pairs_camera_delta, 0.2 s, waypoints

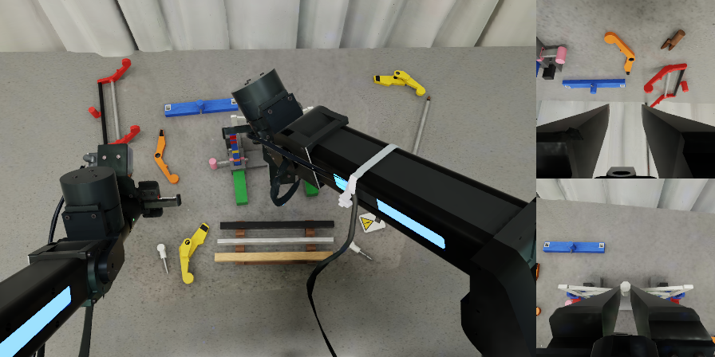R 8 -110 656, -9 -32 94, 99 -12 5, 10. L -225 15 651, -4 -36 93, -100 6 -2, 30. Camera 761, 0 -38 -93

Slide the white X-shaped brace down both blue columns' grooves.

R: position x=+0 y=+2 z=+7 rotation rx=-0.1 ry=-0.2 rz=+0.1 grip=-10 | L: position x=+0 y=+0 z=+0 grip=-1
